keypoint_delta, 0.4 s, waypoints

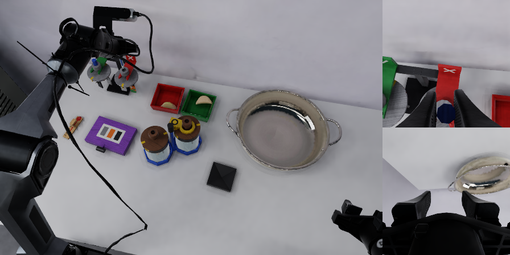R 353 585 121, 24 73 63, -94 1 35, 54. L -206 575 566, 5 76 65, 100 1 -9, 13. Camera 796, 0 88 48, 100 0 0

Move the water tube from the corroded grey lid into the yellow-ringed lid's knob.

R500500500504500499496500501 L589464397539500479568501491
